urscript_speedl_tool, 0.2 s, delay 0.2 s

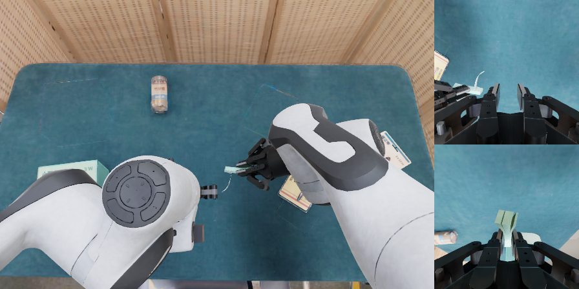R 66 719 223, -65 76 6, -9 1 -100, 11. L -61 613 136, 6 97 21, -100 7 -2, 26. Camera 876, 0 93 37, 100 0 0

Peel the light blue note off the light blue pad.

speedl(in_tool([0.000, -0.002, 0.000, 0.00, 0.00, 0.00]), a=5) # right
rq_move(254) # right
speedl(in_tool([-0.010, -0.054, 0.039, 0.06, -0.02, 0.43]), a=5) # left
rq_move(178) # left
